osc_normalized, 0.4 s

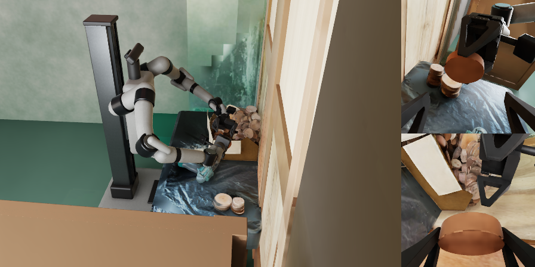R 434 -76 253, 26 90 -36, 33 26 91, 61. L 429 6 261, 3 -100 -8, -94 -6 34, 79. Camera 448 -1541 1311, -8 82 -56, 100 9 0

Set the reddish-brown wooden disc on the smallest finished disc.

[0.084, -0.263, -0.143, -0.404, -0.086, 0.080, -0.21, -0.007, 0.069, 0.011, -0.005, 0.000, -0.003, -0.75]
